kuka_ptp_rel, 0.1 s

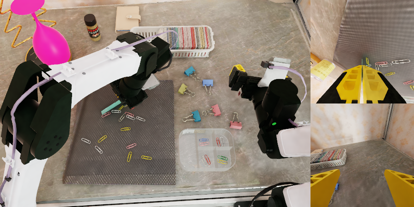R joints 4 89 14 60 11 10, 365 -309 107, 96 -12 -25, -15 -98 -12, 93. L joints -39 130 104 -72 -18 11, 333 72 44, 12 32 -94, -80 -53 -28, 1. Camera -21 -11 703, 45 -1 -89, -5 -100 -1

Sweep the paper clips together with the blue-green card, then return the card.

L: PTP_REL {A1 -0.44, A2 -0.41, A3 -0.07, A4 -0.40, A5 0.04, A6 -0.20}
L: GRIP(0.0)
